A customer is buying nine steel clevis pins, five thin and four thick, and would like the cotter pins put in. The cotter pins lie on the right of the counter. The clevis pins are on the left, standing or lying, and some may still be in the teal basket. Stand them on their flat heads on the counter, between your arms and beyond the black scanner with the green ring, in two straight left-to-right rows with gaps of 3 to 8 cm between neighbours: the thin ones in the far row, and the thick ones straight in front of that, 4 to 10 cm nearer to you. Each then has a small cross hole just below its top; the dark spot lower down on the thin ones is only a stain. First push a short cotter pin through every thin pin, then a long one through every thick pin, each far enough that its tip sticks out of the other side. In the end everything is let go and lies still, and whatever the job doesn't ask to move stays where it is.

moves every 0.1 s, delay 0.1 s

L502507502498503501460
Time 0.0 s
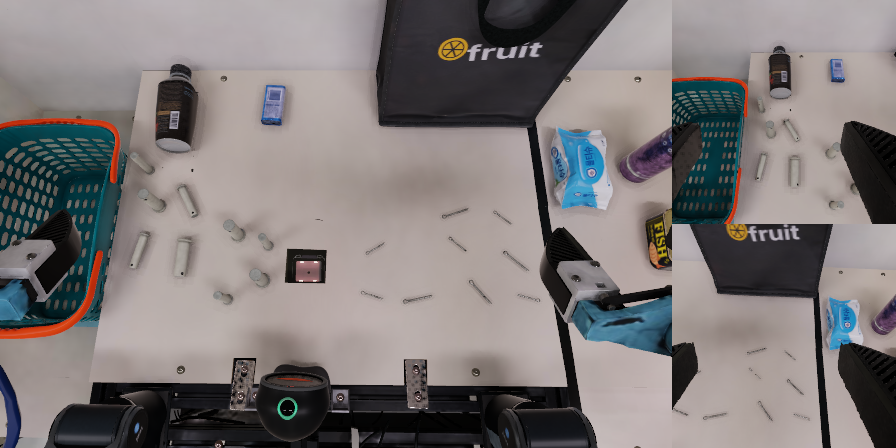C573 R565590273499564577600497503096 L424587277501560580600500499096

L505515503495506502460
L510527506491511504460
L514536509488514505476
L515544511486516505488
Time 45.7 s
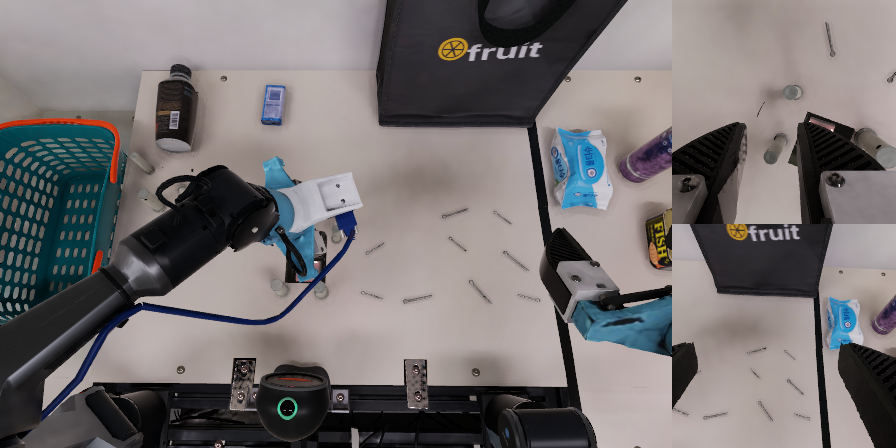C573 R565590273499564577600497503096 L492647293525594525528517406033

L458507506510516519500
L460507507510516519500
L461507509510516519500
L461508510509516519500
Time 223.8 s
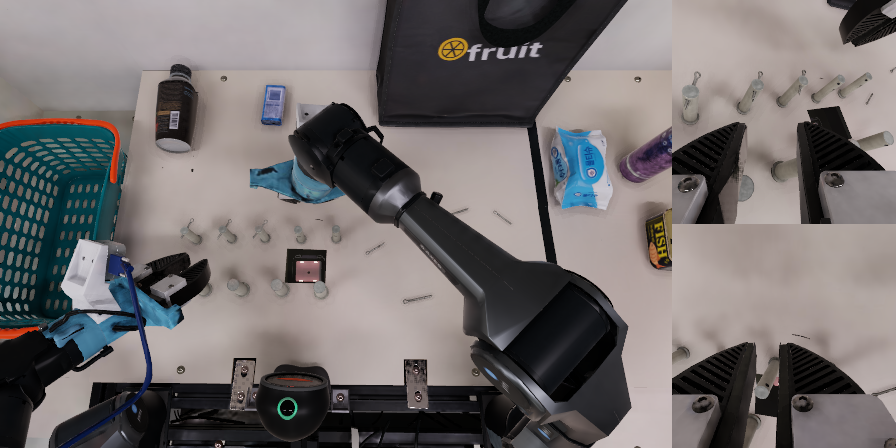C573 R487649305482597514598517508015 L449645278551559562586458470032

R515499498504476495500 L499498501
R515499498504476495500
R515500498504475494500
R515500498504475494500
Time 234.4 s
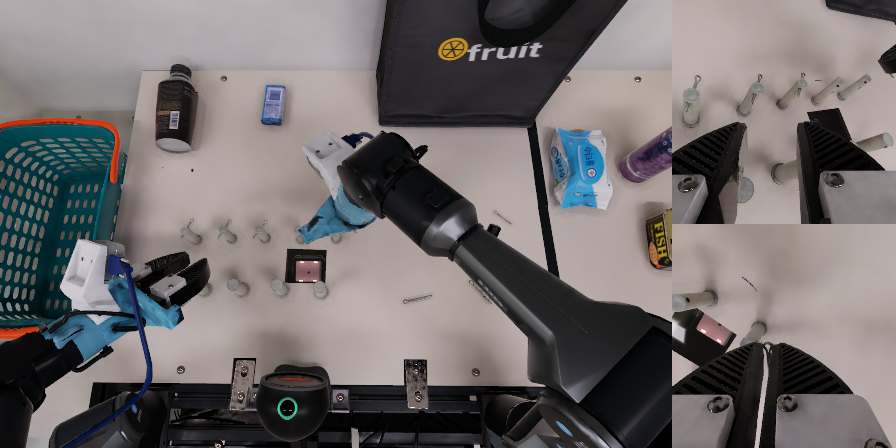C573 R503650295489599513585503553005 L449645279551558563586459469032

R492491506498525506500
R492492505497524506500
R492492505497524506500
R492492505497524505500
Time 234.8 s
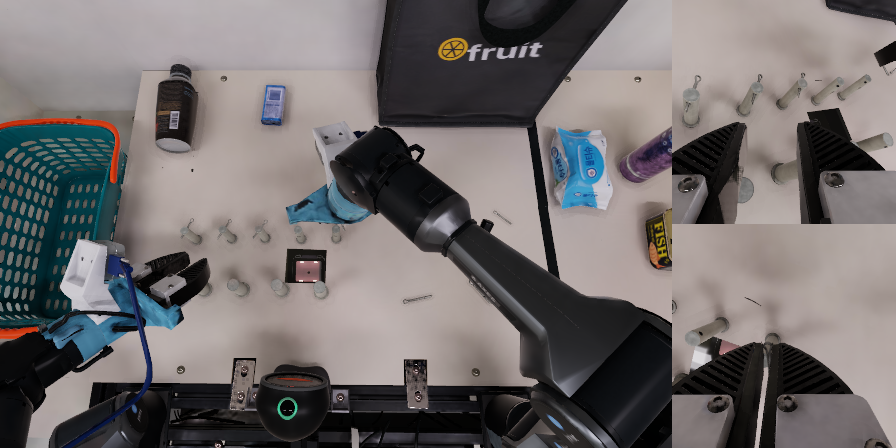C573 R500649297487598514596509527005 L449645279551558563586459469032

R493493504497524505500
R493493504497524505500
R493493504497524505500
R493494505497525506500
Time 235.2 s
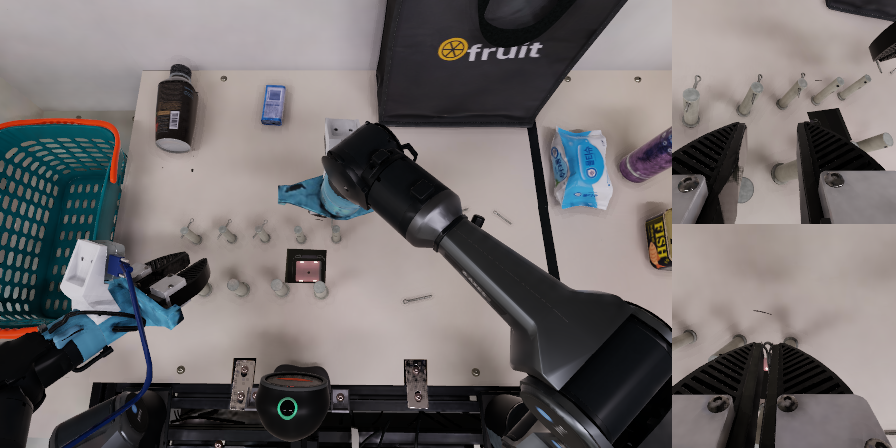C573 R497648299485598514599515500005 L449645279551558563586459469032

R493494504497525506500
R493495505496524505500
R491495505496524506500
R492497505496523505500
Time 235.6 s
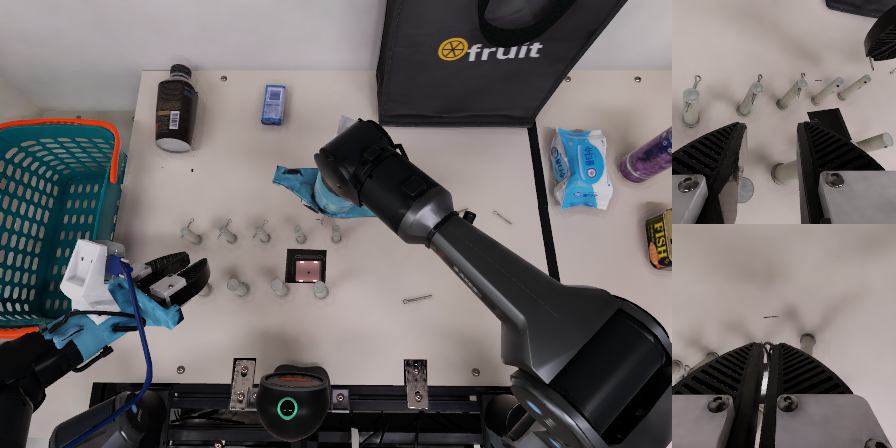C573 R494648300484598514594519472005 L449645279551558563586459469032

R493498504496523505500
R494500504496521504500
R495502503496519504500
R496505503497514503500
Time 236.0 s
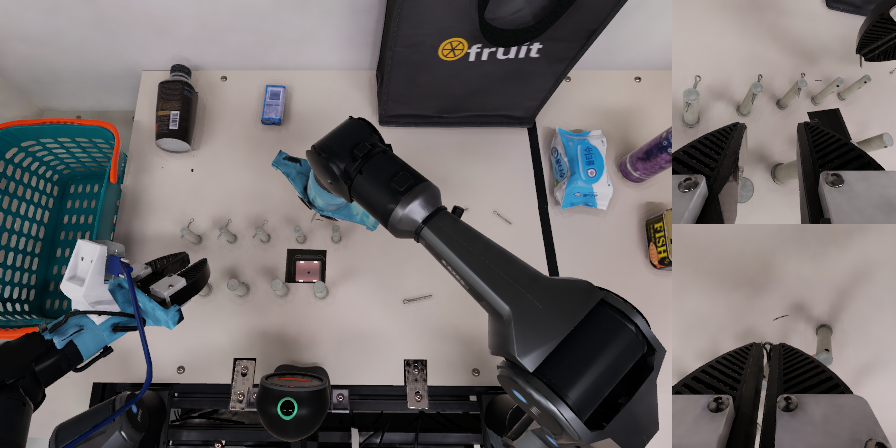C573 R492650301484598513583521448005 L449645279551558563586459469032

R496506503499510502500
R496505504500507502500
R497504504501505501500
R499505503
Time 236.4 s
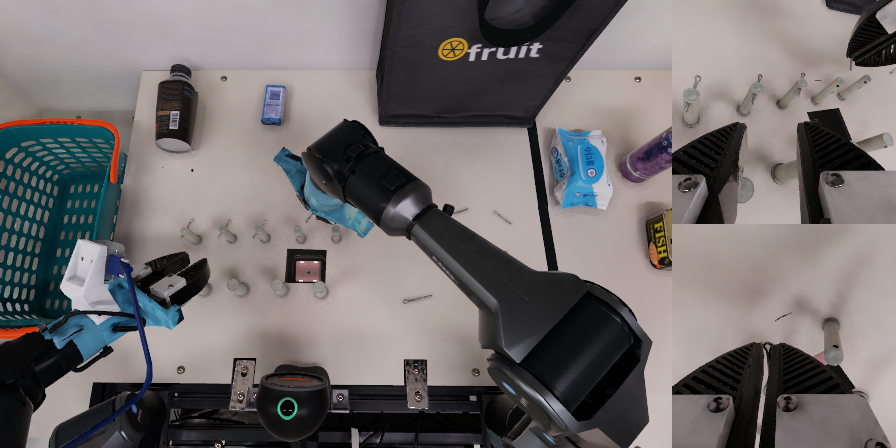C573 R491653302484598513576520438005 L449645279551558563586459469032

R500506502
R501506502
R501506502
R501503502
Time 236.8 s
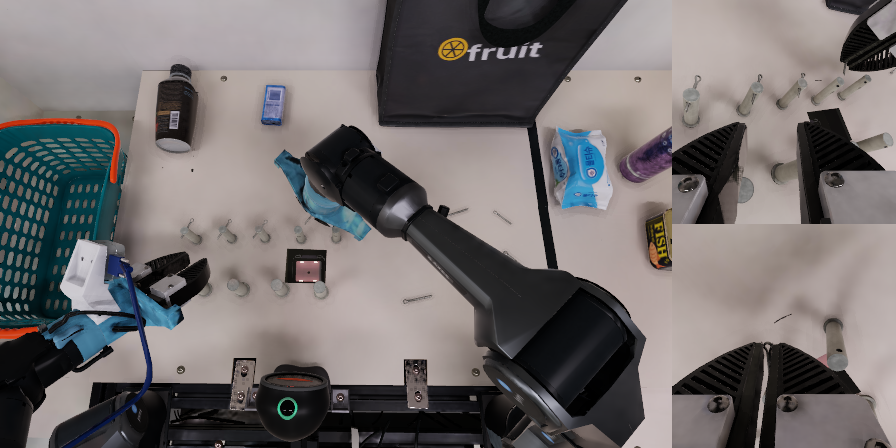C573 R490655302484598512575520436005 L449645279551558563586459469032

R501500502
R501498502
R501497502
R501497502
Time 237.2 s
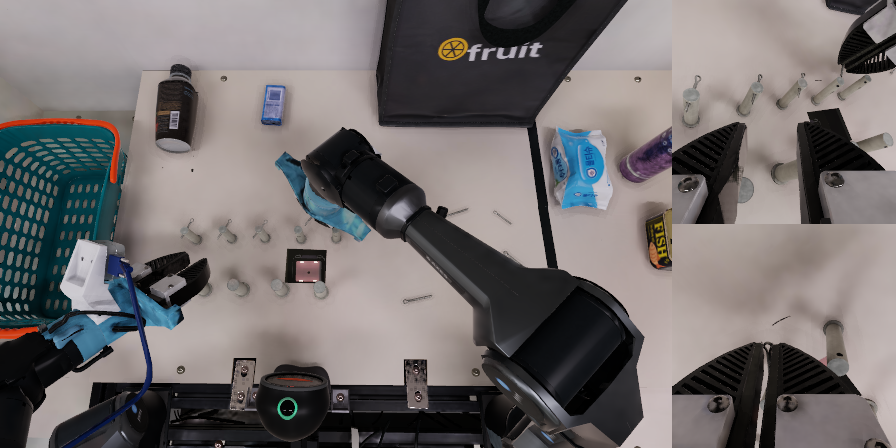C573 R490656302484598513574520436005 L449645279551558563586459469032

R501497502
R501497502
R501497502
R501498501
R501498501
R500498501
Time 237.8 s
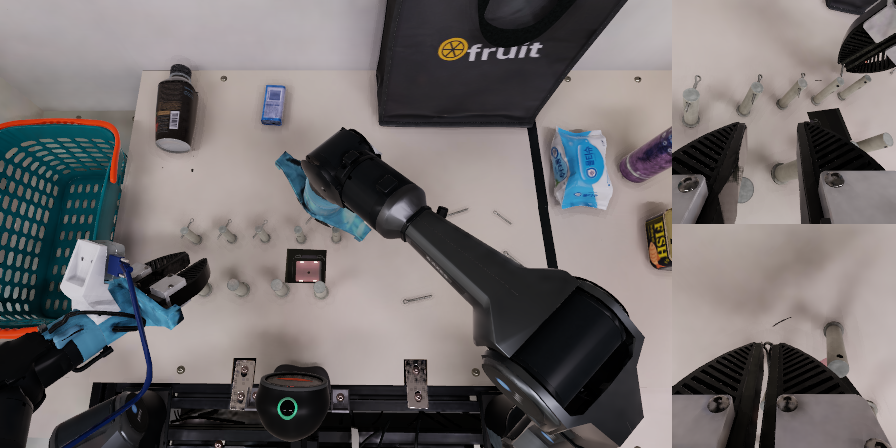C573 R490656302484598513575521437005 L449645279551558563586459469032

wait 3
R498499498499502501500
R496499497498505502500
R496499496499505502500
R496499496499503501500
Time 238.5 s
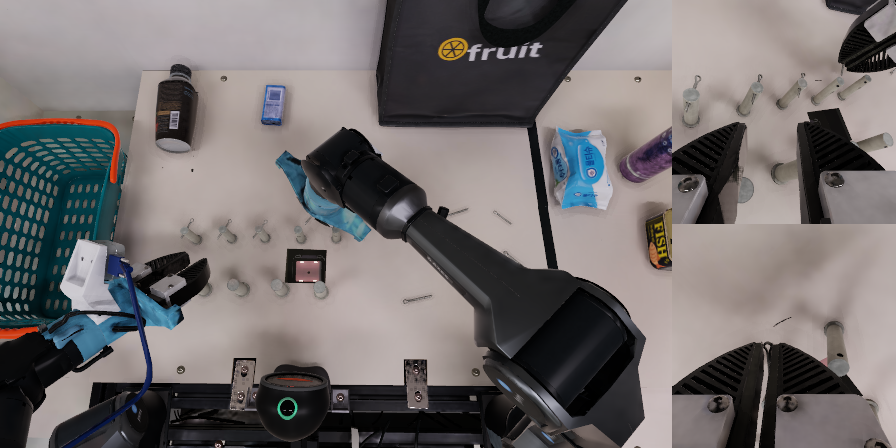C573 R490656302484598513573521435005 L449645279551558563586459469032

R496500497
R498501498
R499501499
R499501499
R499501499
R499501499
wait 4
R499502499
R499503499
R499502498
R499502498
R499503499
R500503499
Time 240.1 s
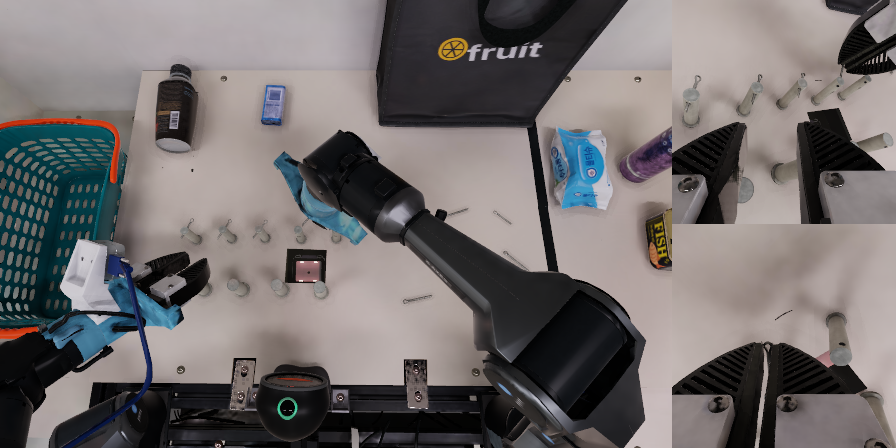C573 R489656301483598513572521434005 L449645279551558563586459469032

R500502499
R500502499
R500502499
R500502499
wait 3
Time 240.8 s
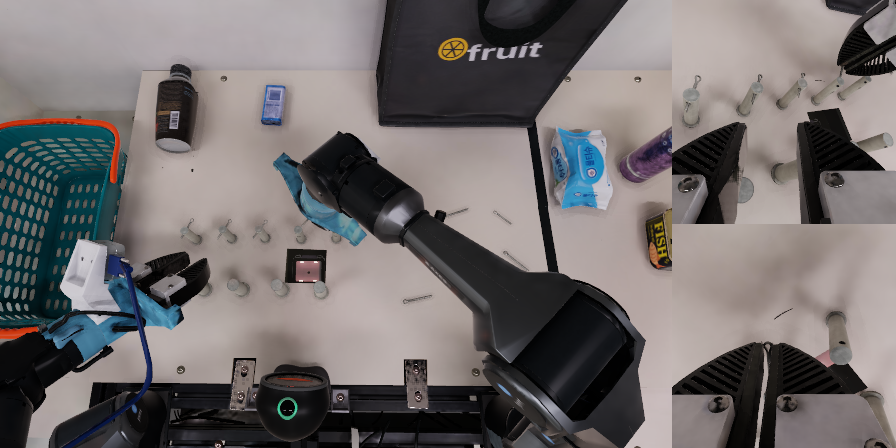C573 R489656301483598513572521434005 L449645279551558563586459469032

R501501500
R501501501
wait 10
R498500498
R495500496500499500500
R494500495500498500500
R496500496
R498499498
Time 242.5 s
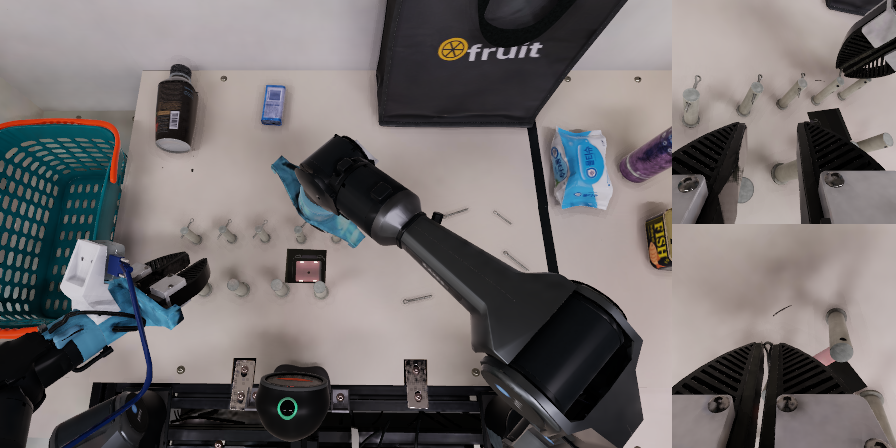C573 R488656300483598513573521435005 L449645279551558563586459469032

R499499499
hold
R497499498
R495499495500499500500
R494500494500498500500
R494499494
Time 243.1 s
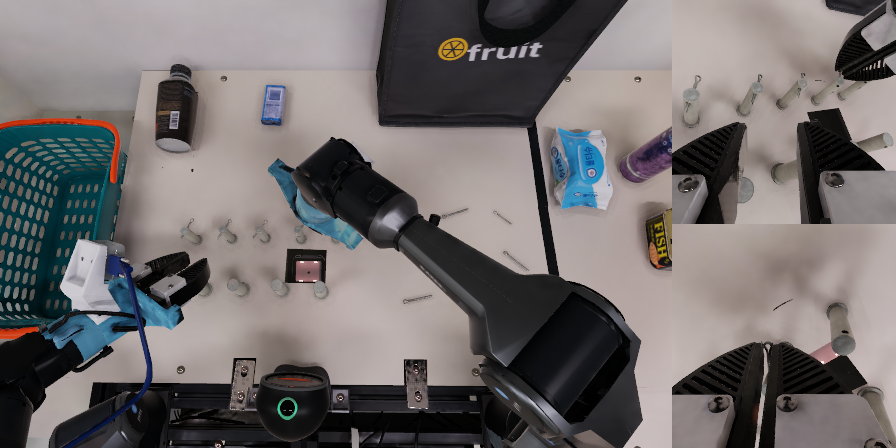C573 R487656299483598513574521436005 L449645279551558563586459469032

R497499497
R498500498
hold
hold
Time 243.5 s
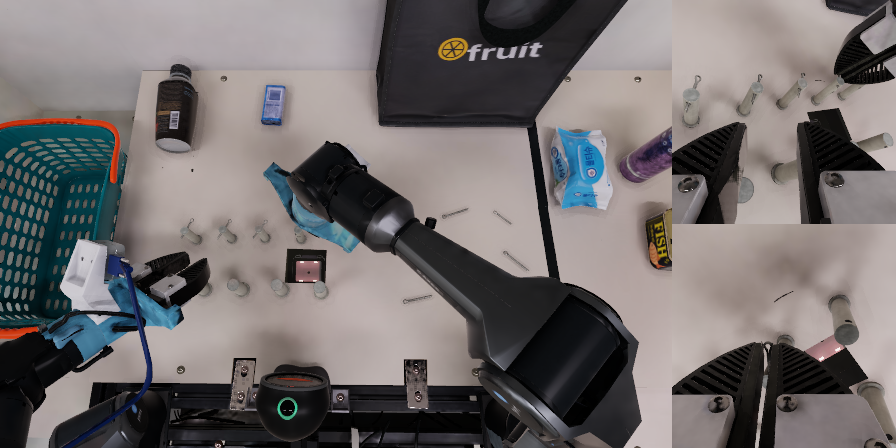C573 R486656298483598512575521437005 L449645279551558563586459469032

R500499500500500501507
R500499500500500500507
R500500500500500500505
hold
hold
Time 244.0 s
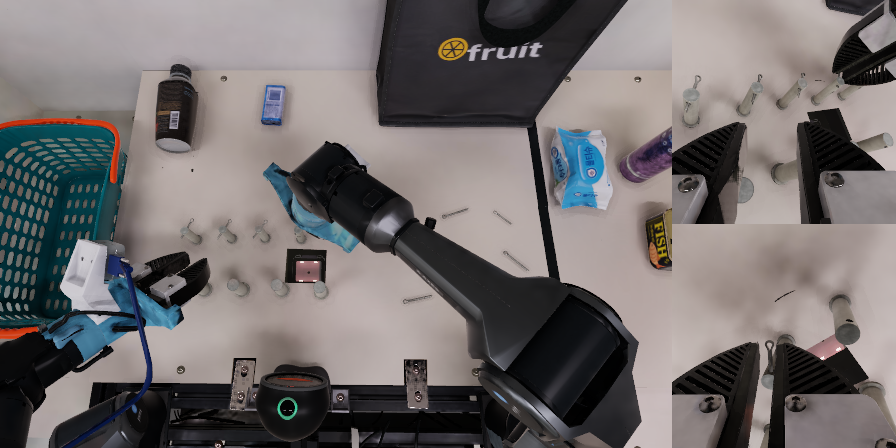C573 R486656298483598513575521437010 L449645279551558563586459469032

hold
R505502505
R509505511
R511507514
R513508516
R509506512
R507505508
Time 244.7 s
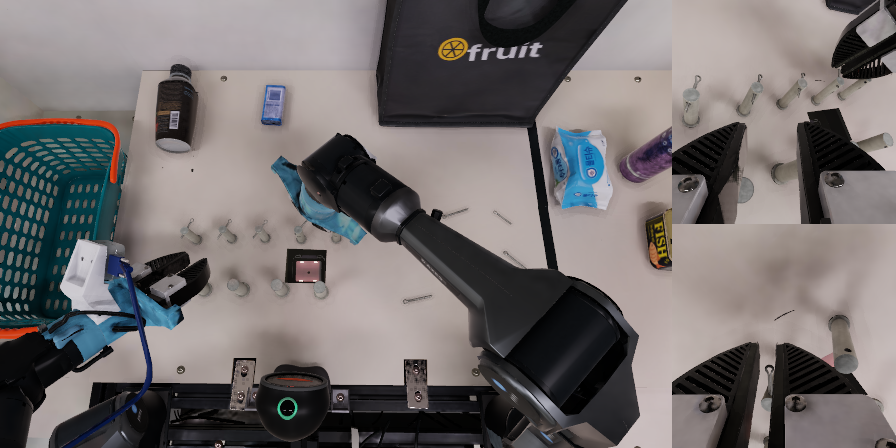C573 R489658301483598513575521437010 L449645279551558563586459469032

R505504506
R504502505
R503502504
R502502503500500500490
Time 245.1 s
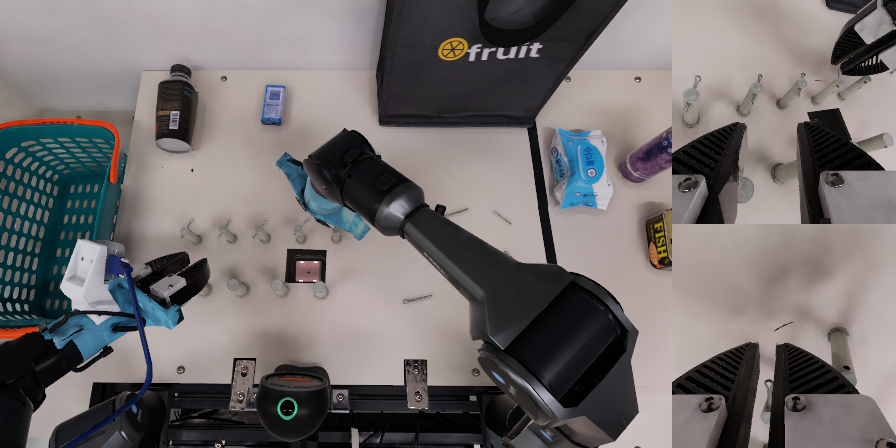C573 R490659303483598512575521437010 L449645279551558563586459469032

R502502502500500500490
R502501502
R502501502
R501501501
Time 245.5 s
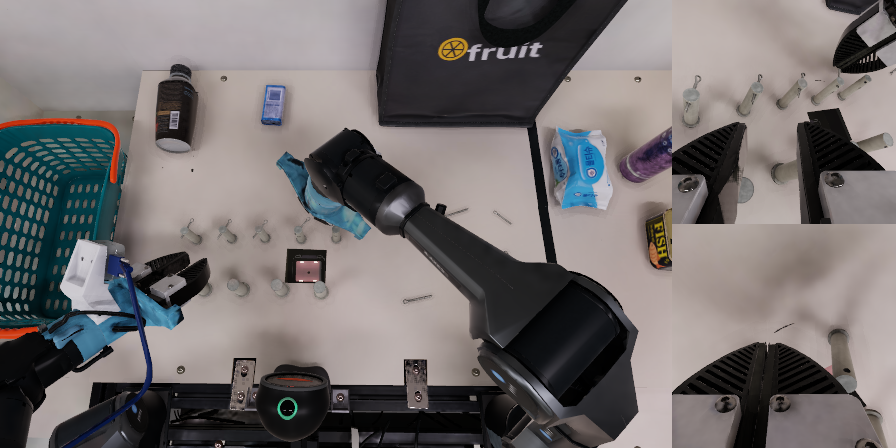C573 R490659303483598512575521437000 L449645279551558563586459469032

hold
R499500498
R497500496
R495499494
R493497492
R492497491
R492496490
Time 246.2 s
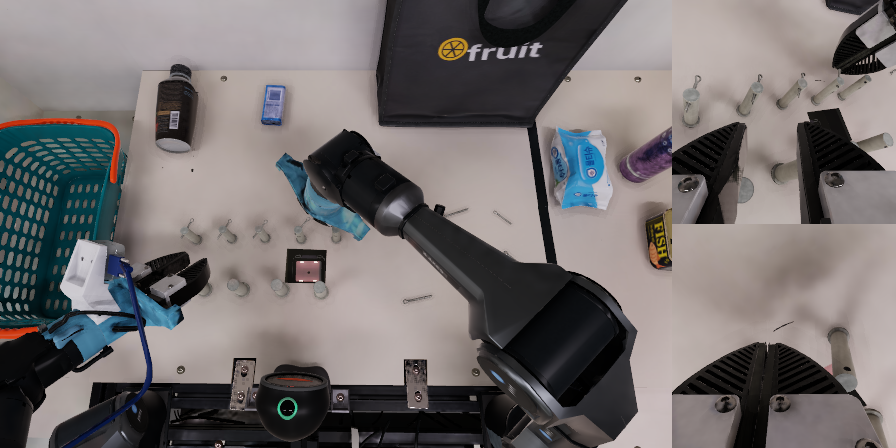C573 R490659302483598512575521437000 L449645279551558563586459469032

R495496493
R498496496
R499496498
R500496498
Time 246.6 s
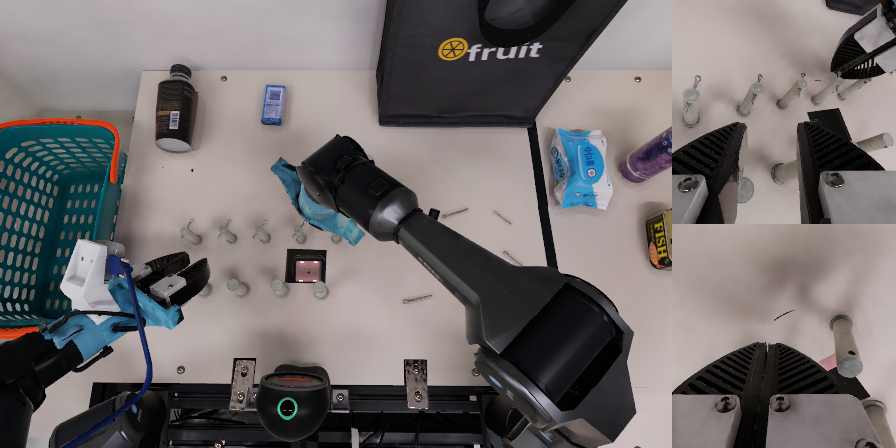C573 R488659301483598512574521437000 L449645279551558563586459469032

R500496498
R500496498
R500496498
R500497499
R501498499
hold
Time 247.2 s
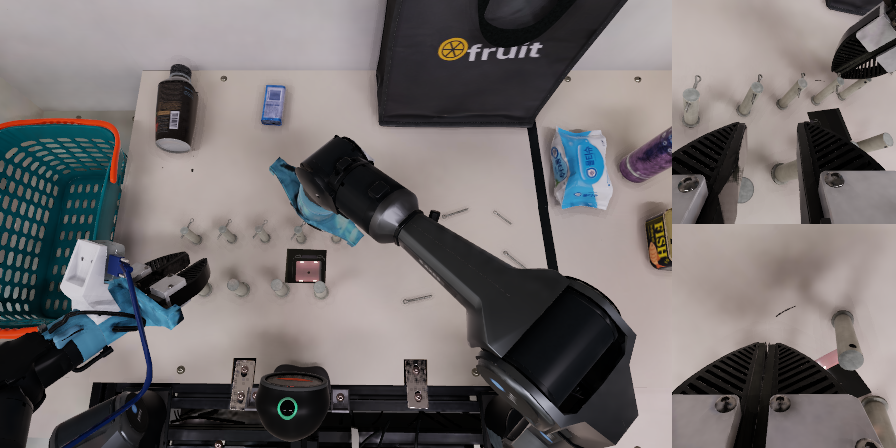C573 R488658300482598512574522436000 L449645279551558563586459469032

hold
hold
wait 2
R506492507
R512484513
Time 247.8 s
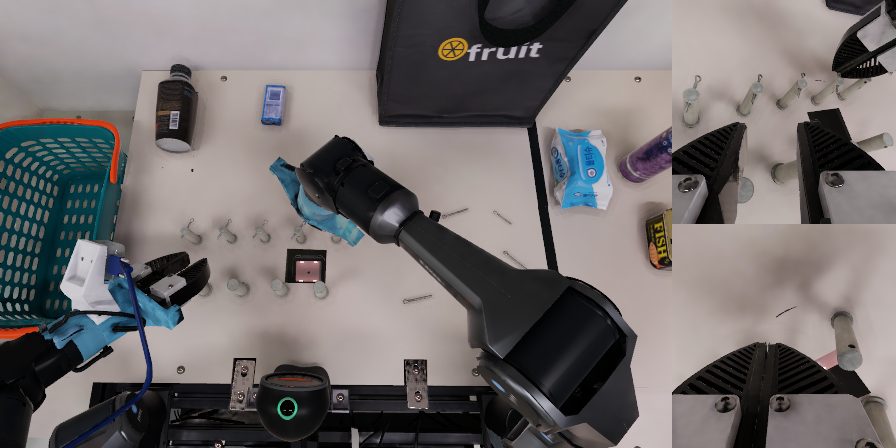C573 R488658300482598512574521437000 L449645279551558563586459469032

R523479518501494499516
R532478520502488499516
R527484515501489499512
R529490510501485498500
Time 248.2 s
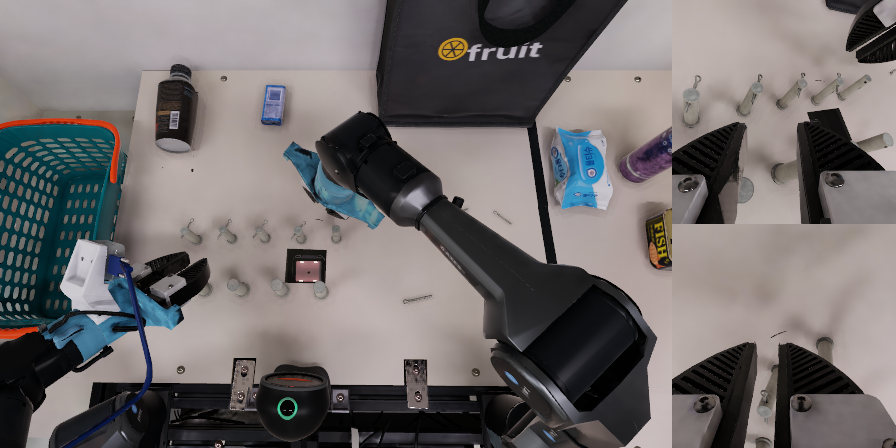C573 R496653305484598512579520442015 L449645279551558563586459469032

R532494506500482497500
R527496504500484498500
R532499501500483498500
R535502500499481497500
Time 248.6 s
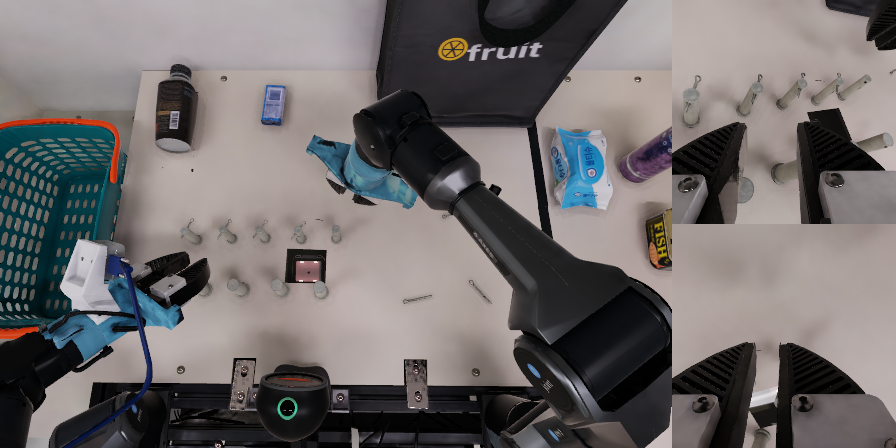C573 R506650308486598510589517457015 L449645279551558563586459469032

R528502499499484498500
R530502500500483498500
R534503498500481497500
R527502499500484498500
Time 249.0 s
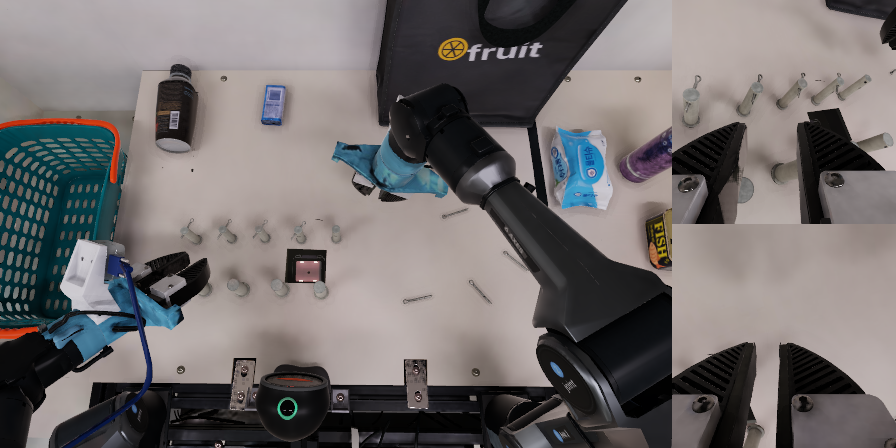C573 R516651308487599508596514475015 L449645279551558563586459469032

R530503499500483498500
R534503498500481498500
R528503498500484499500
R531503498500483499500
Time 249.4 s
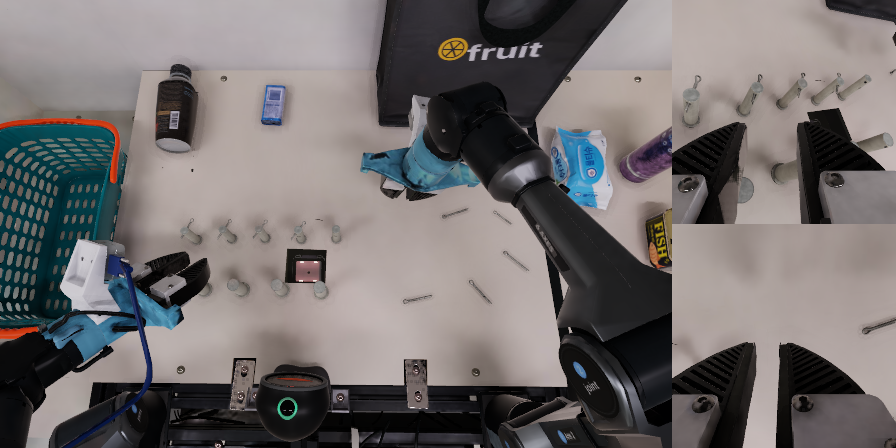C573 R527651307489599506599511494015 L449645279551558563586459469032

R534503498501481498500
R527503498501484499500
R530503498501483499500
R534504498501481498500
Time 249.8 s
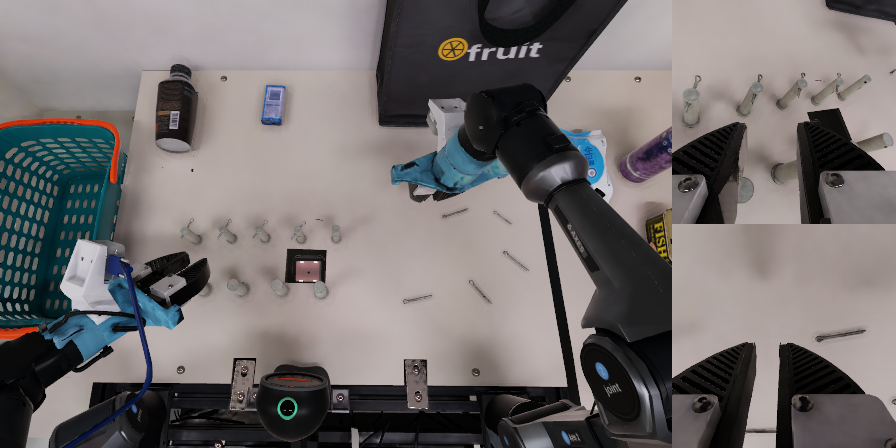C573 R537652306491599504599509513015 L449645279551558563586459469032

R528503498501484499500
R531503498501483498500
R535504497501481498500
R529503498501484498500
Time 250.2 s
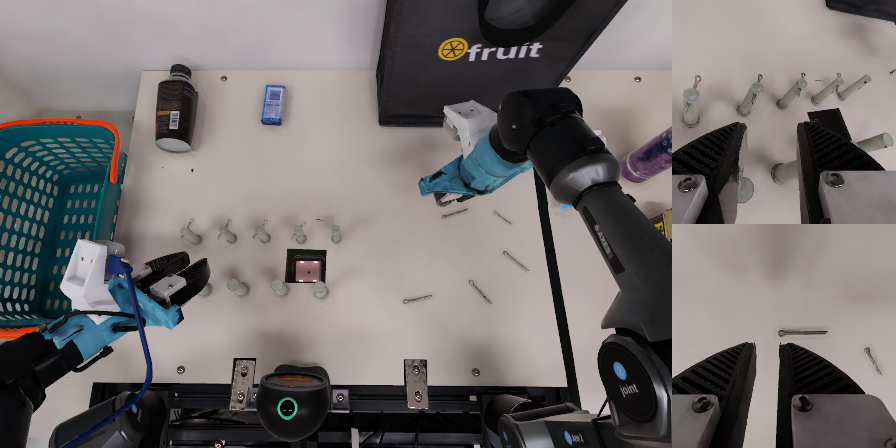C573 R547653305491600503595507531015 L449645279551558563586459469032

R532504497501482498500
R536504497501481498500
R531504497501484498500
R533505497500483498500
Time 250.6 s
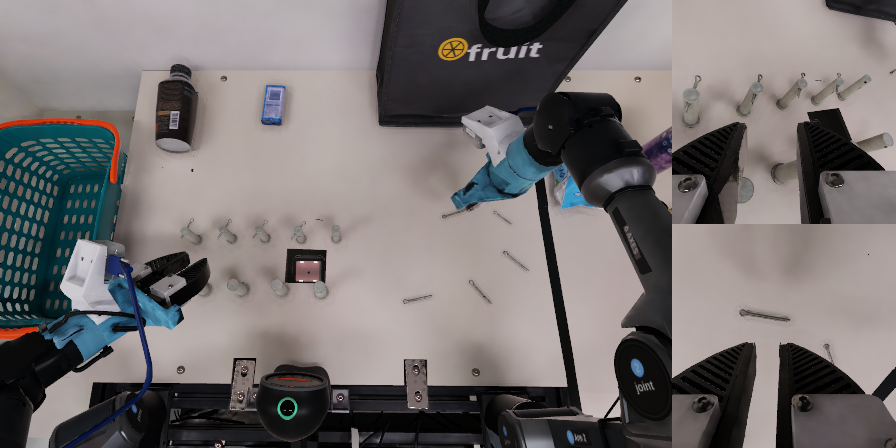C573 R558654304493600502587505549015 L449645279551558563586459469032

R535506496500481497500
R529505497500484498500
R527508495498485498500
R524510495498487499500
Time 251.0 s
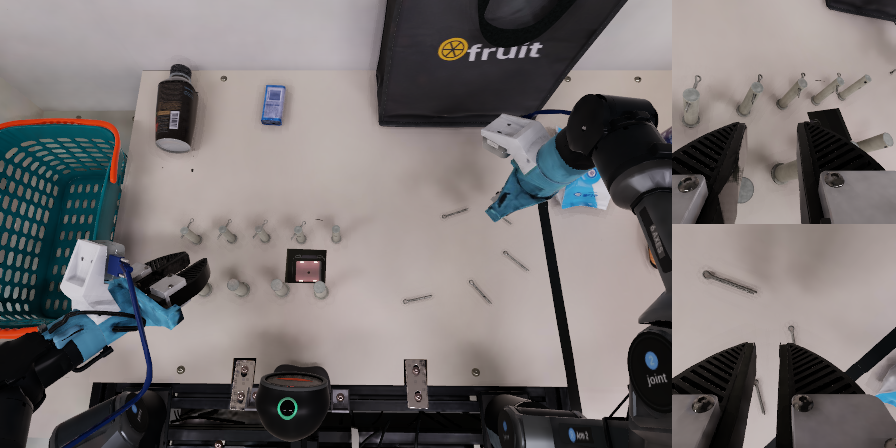C573 R568655303495600502577503564015 L449645279551558563586459469032

R522511495497488500500
R518515494496490500500
R513516495495493501500
R510516495495494501500
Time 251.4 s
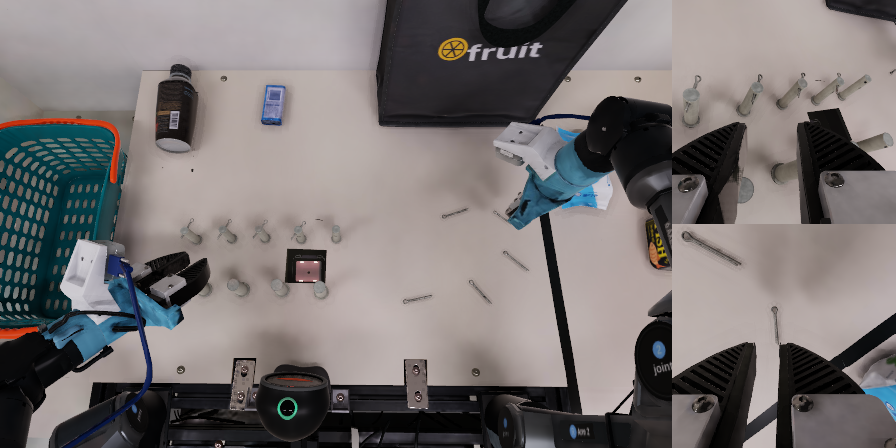C573 R575657302495600499569504573015 L449645279551558563586459469032

R508514496495496501500
R506511497496497501500
R504510498497498501500
R503511499
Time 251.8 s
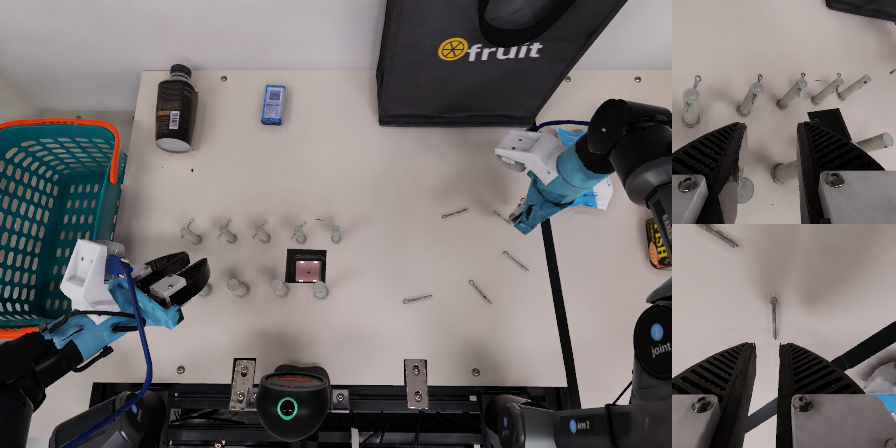C573 R577660301495600495565507576015 L449645279551558563586459469032

R503512500
R502513500
R502511501
R502509502
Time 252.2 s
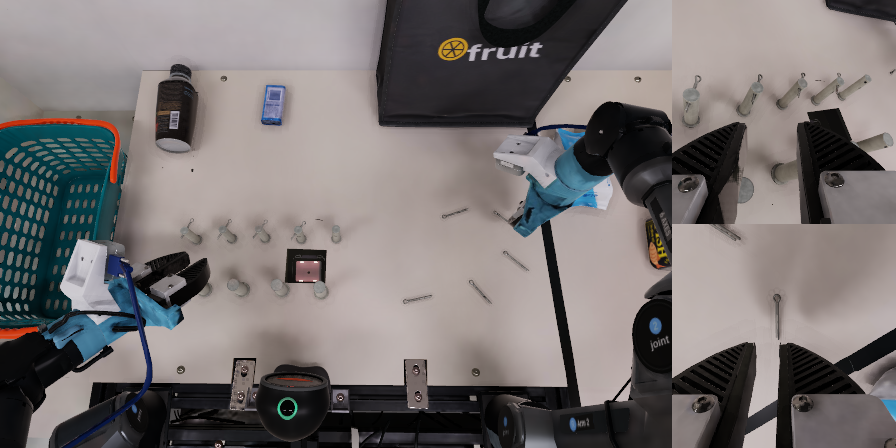C573 R577662300494600493564509576015 L449645279551558563586459469032

R502507503
R502506502
R502506502
R502506502
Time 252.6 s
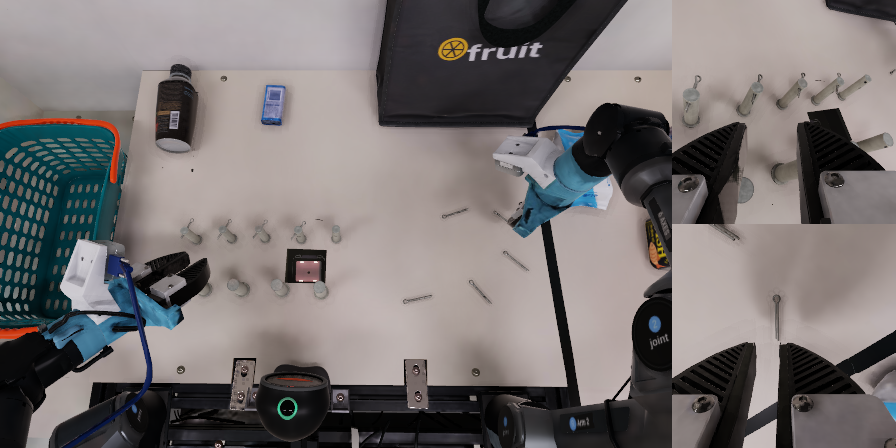C573 R577662300494600493564509576015 L449645279551558563586459469032

R502505502
R501503501
hold
hold
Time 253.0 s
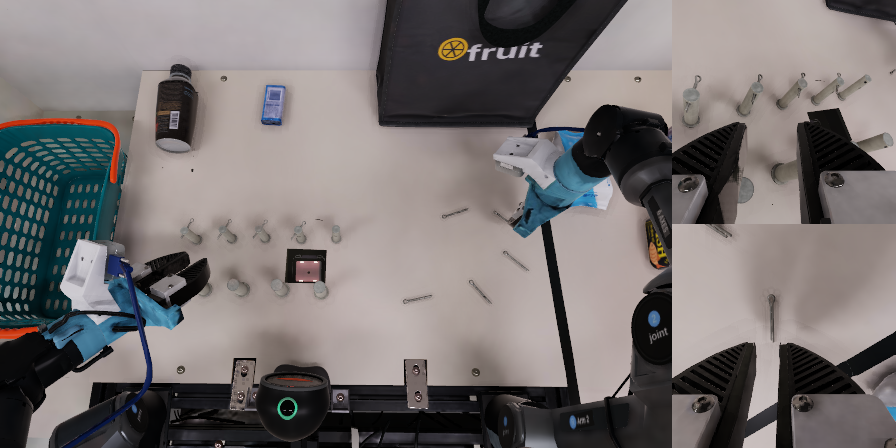C573 R578664300494600493564509576015 L449645279551558563586459469032

hold
R494503505
R488505510
R489504510
R489504512
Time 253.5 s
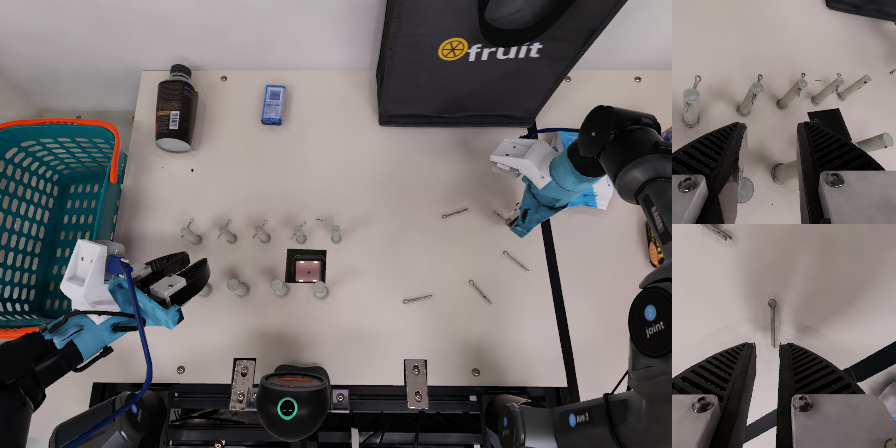C573 R577665300494599492564510576015 L449645279551558563586459469032

R490505512
R490506511
R492503509
R495503508
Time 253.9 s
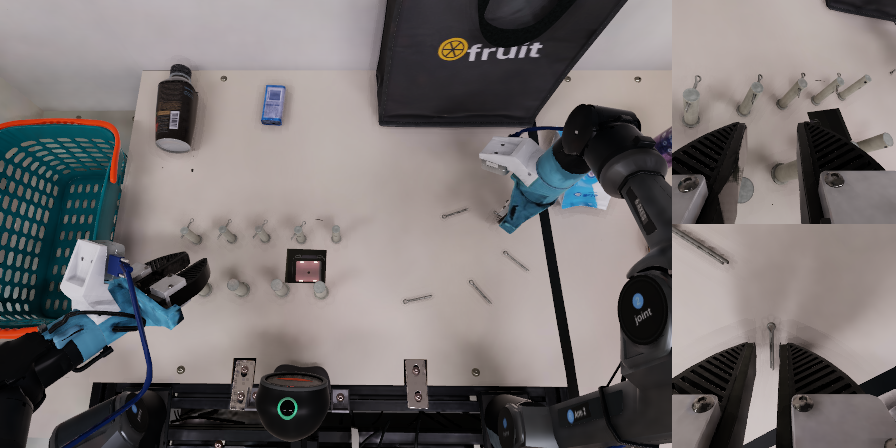C573 R574668302495599491564510576015 L449645279551558563586459469032

R497504506
R497505506
R497503505
R497501503
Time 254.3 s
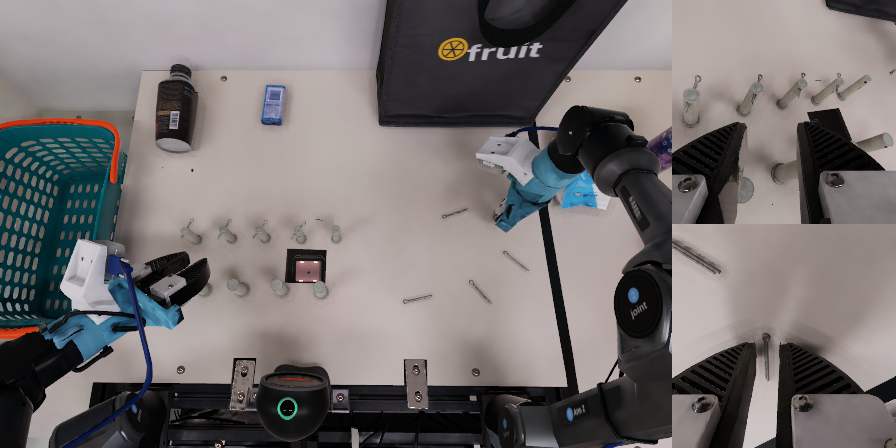C573 R574670304495600492564509576015 L449645279551558563586459469032

R496500501
R496499501
R496499501
R497500501
R498502500499500501500
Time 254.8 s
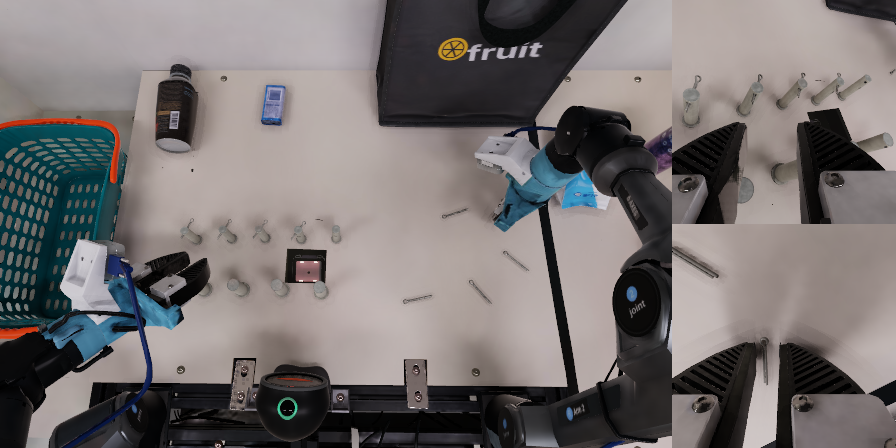C573 R574670304495600493564509576015 L449645279551558563586459469032

R498505499
R499505499
R499503499
R499503499
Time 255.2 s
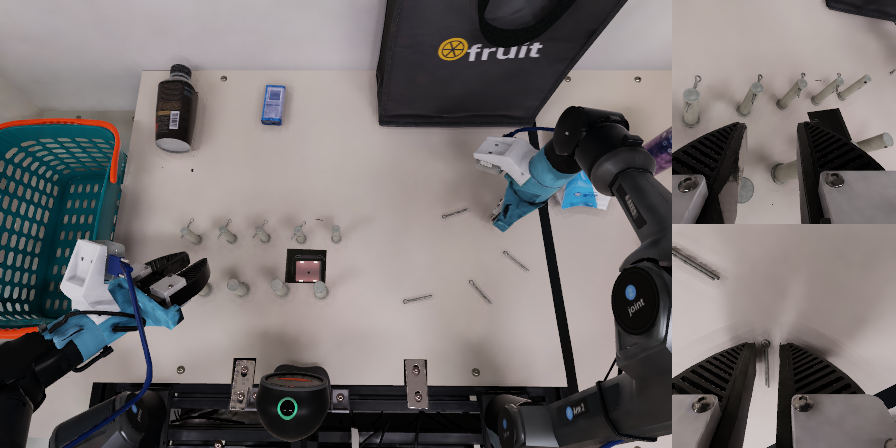C573 R573671304495600492564509576015 L449645279551558563586459469032

R499503499
R499503499
R499503499
R499503499
R499503499
R499503499499500501491
R499503499499500501491
R499503499499500501495
R500503499
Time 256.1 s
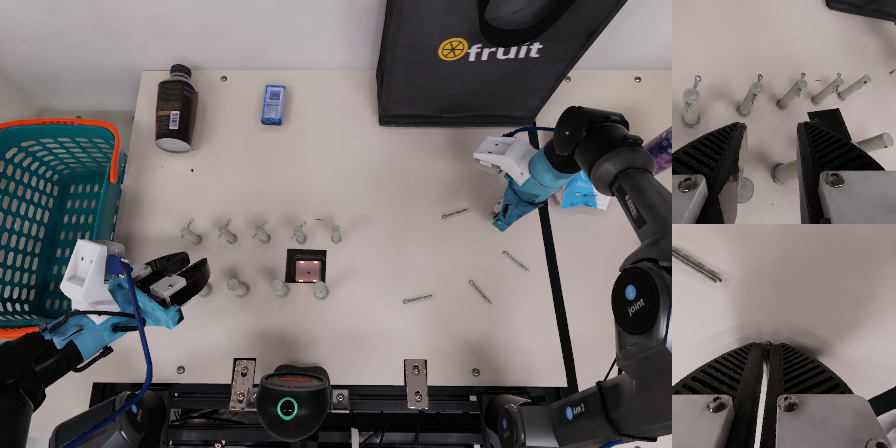C573 R573671304494600492564510576005 L449645279551558563586459469032

R500503499
R500503499
R499492500499500500507
R498481500500501500500
R490473502503507499500
R483466503506513498500
R474466504507520499500
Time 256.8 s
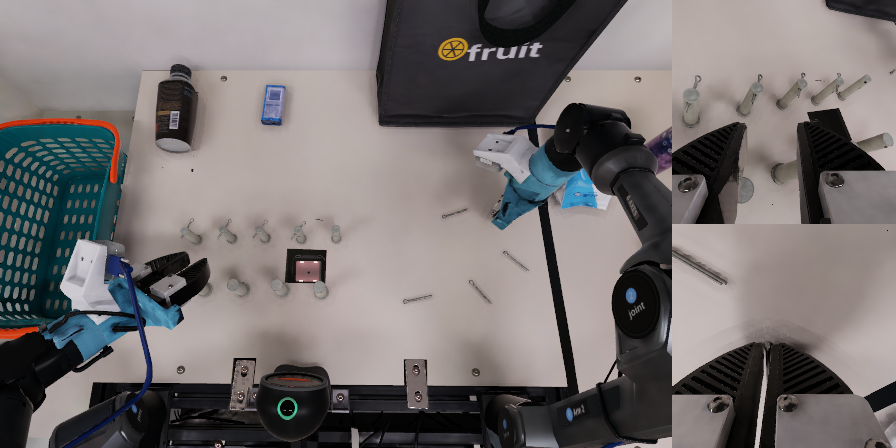C573 R571668304494600493567509574005 L449645279551558563586459469032

R469470502505523500500
R467476499503525500500
R466479497502525501500
R466480497502526502500
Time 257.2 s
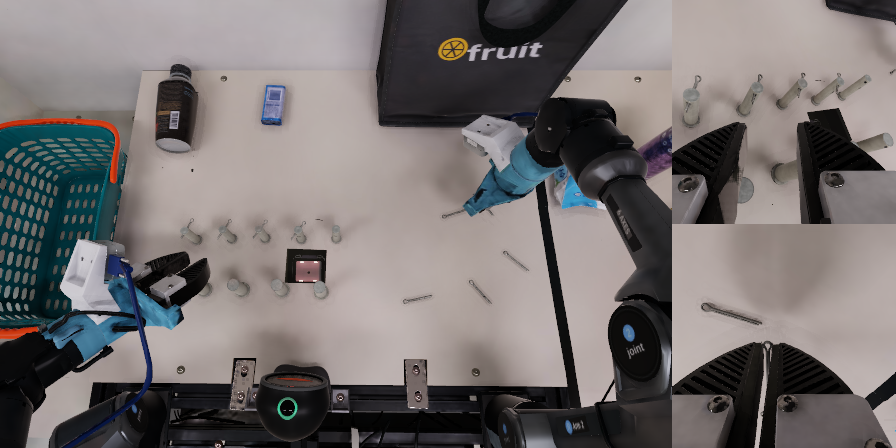C573 R561661306495600501583504556005 L449645279551558563586459469032

R467481496501526502500
R467482496501526503500
R466481496501526503500
R466480498502526503500
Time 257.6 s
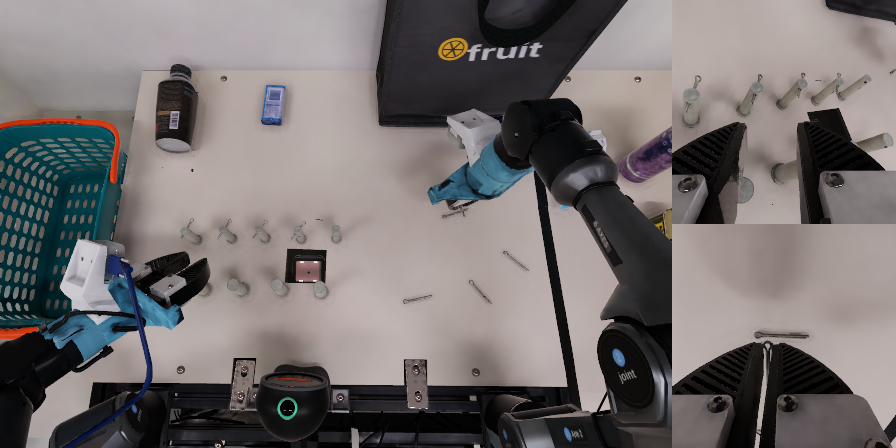C573 R549658306494600503595505531005 L449645279551558563586459469032

R466480499502526504500
R466479499502526504500
R467479499502526504500
R466479499502526505500
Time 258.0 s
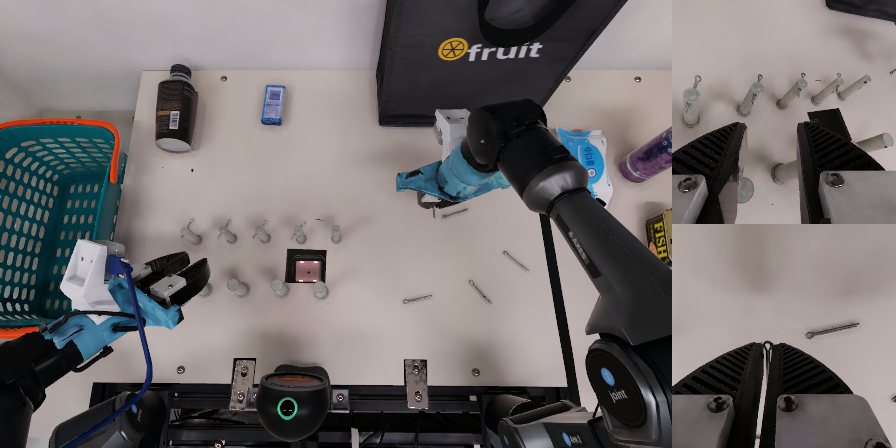C573 R538655305492600505600507503005 L449645279551558563586459469032

R467479498502526505500
R468480498501525505500
R468480498501525505500
R468481498501525505500
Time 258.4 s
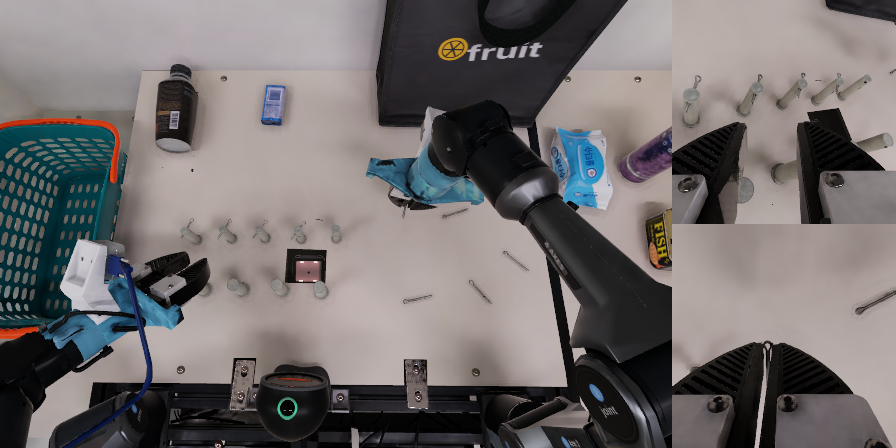C573 R526652304490599508596512475005 L449645279551558563586459469032

R468483497500525505500
R469487496499525505500
R471489496498524504500
R475494496498522503500
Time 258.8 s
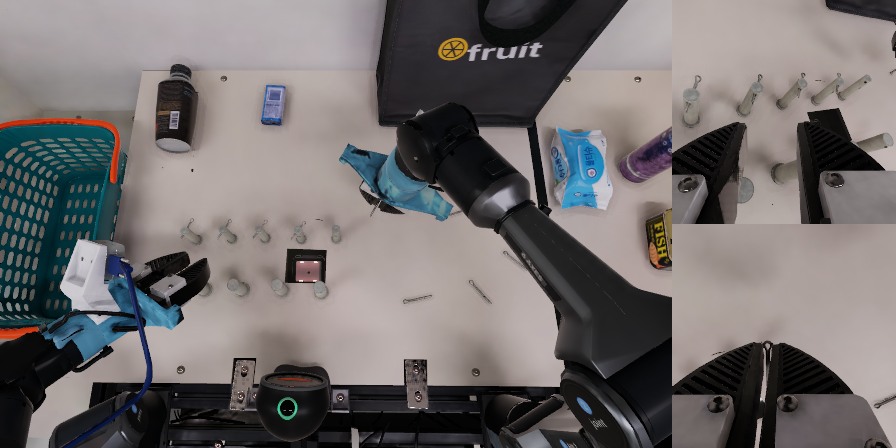C573 R515649303487599511585517450005 L449645279551558563586459469032

R478496496498520502500
R488496498499513500500
R494500500500509500500
R497503502501505499500
